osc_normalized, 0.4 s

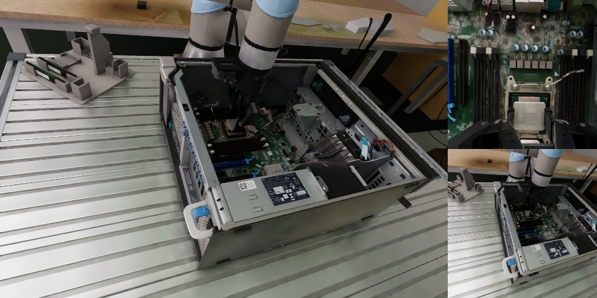R 334 -11 56, 0 1 -100, -100 1 0, 41. Camera 747 -278 470, -58 36 -73, 32 93 20

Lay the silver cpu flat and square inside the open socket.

[-0.001, 0.005, -0.029, 0.000, 0.000, 0.000, 0.30]
